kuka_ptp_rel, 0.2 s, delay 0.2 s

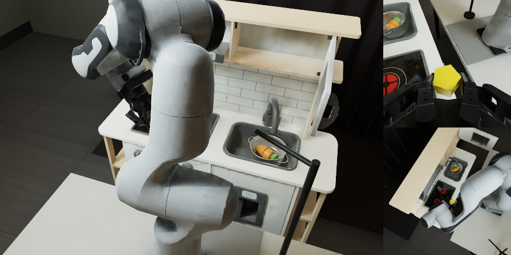R joints 2 15 44 -121 -26 86 122, 328 205 140, -25 -68 -69, -94 33 1, 36. Camera -378 -174 822, 71 26 -66, 35 -94 0

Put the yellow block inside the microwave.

PTP_REL {A1 -2.90, A2 -13.05, A3 0.80, A4 -7.44, A5 -1.97, A6 5.10, A7 -15.01}
GRIP(0.0)
